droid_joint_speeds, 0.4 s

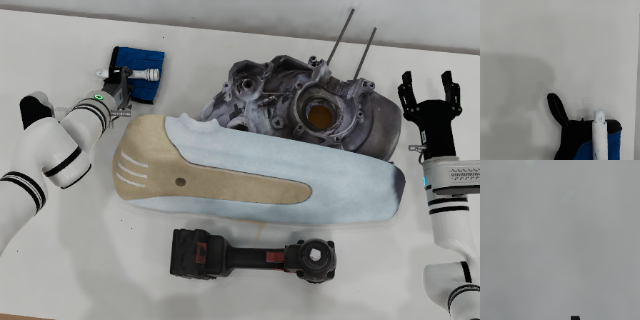R joints 31 116 -38 1 138 65 -158, 546 -296 164, 99 10 2, 10 -99 -10, 62. L joints -51 -103 141 33 -32 -18 -146, 578 233 46, 69 -5 -72, 72 0 69, 23. Camera 170 -2 934, 28 1 -96, 4 -100 0

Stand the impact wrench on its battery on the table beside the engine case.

[0.00, 0.00, 0.00, 0.00, 0.00, 0.00, 0.00, 0.00, 0.10, 0.72, 0.06, 1.44, -0.38, -0.86, 0.36, 0.12]
